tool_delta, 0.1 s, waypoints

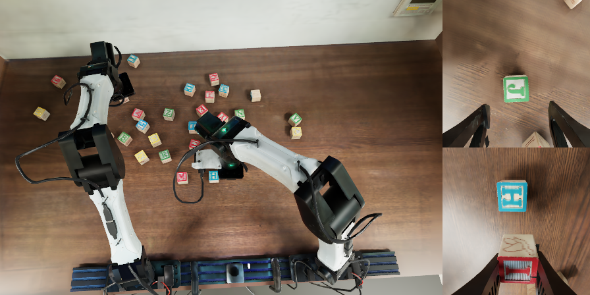R 17 834 256, 1 100 -1, -3 1 100, 30. L -338 842 518, -17 92 35, 91 0 42, 57. Camera 908, -1 93 36, 100 1 0

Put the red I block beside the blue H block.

R506495503500500497485 L501500500501500500501
